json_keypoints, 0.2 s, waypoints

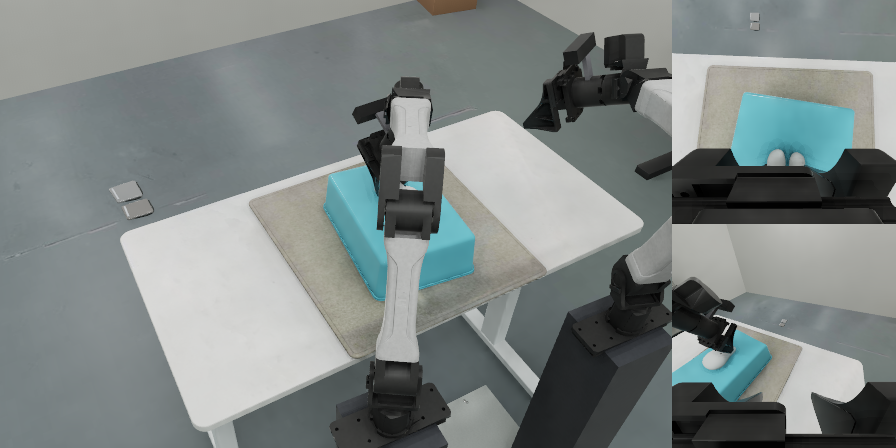R 364 -256 253, 78 46 -43, 50 -87 -1, 74. L 414 46 125, 44 6 -89, 12 -99 -1, 49. Camera -437 547 960, 66 -29 -69, -40 -91 0
{"right": {"points": [270.0, -310.6, 303.8, 340.1, -215.1, 253.1, 387.2, -296.5, 252.0]}, "left": {"points": [360.8, 38.9, 232.8, 418.0, 11.6, 125.3, 410.0, 80.0, 125.7]}}

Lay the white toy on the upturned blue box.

{"right": {"points": [270.0, -310.6, 303.7, 340.2, -215.1, 253.1, 387.3, -296.4, 252.1]}, "left": {"points": [360.8, 38.9, 232.7, 417.4, 16.1, 125.2, 410.6, 75.3, 125.6]}}
